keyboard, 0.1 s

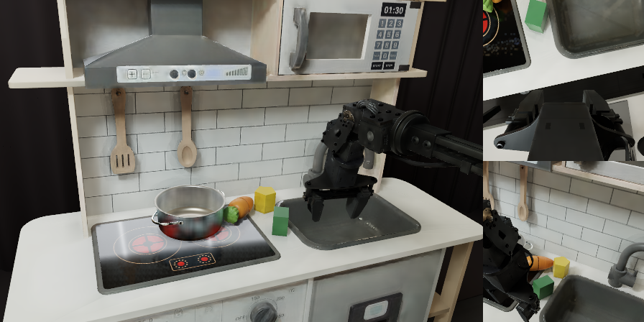R 144 275 523, 0 95 31, 99 -5 16, 47. Camera 384, 2 37 93, 100 -4 0

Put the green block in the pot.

> a7 f5 w13 i1 e2 j1 x1
